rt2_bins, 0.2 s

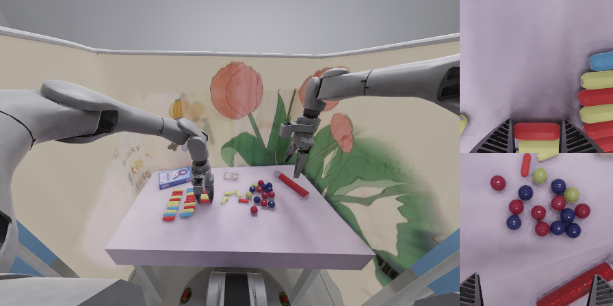R 431 -245 205, 0 8 -100, 100 0 0, 119. L 390 161 19, 6 0 -100, -5 100 0, 50. Base. Camera -122 25 579, 88 2 -48, 3 -100 1

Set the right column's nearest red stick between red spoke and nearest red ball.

0 128 128 128 128 128 128 2 128 128 128 128 128 128 162 128 128 128
